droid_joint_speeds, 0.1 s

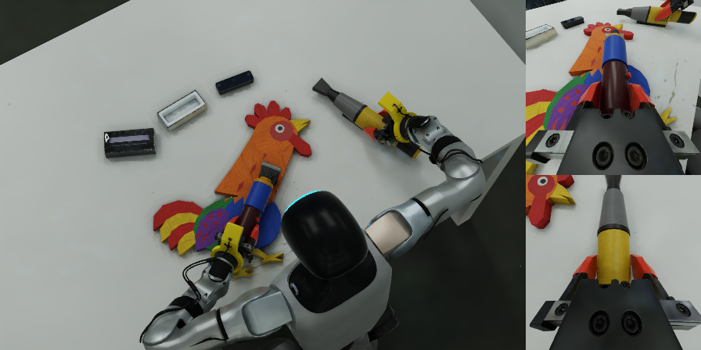R joints -8 -88 33 12 77 9 27, 279 -330 29, 66 23 -71, 32 -95 -1, 48. L joints -34 79 -72 -37 -54 -3 11, 221 42 44, 53 -74 -40, -81 -59 1, 40. Camera -291 317 1672, 33 -21 -92, -53 -85 0

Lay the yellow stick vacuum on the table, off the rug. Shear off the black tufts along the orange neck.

[0.00, 0.00, 0.01, 0.03, 0.01, -0.07, 0.01, 0.17, -0.05, 0.01, -0.01, -0.05, -0.01, -0.07, 0.01, 0.29]
